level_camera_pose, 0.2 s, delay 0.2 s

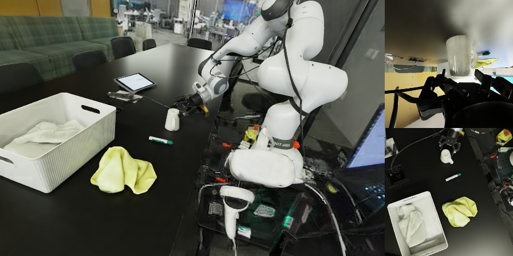R -29 484 914, -78 43 -45, 50 0 -87, 88. Camera 575, 8 53 85, 99 -14 0
R493621478422543455550500413088

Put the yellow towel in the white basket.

R493620478422544455550500413088
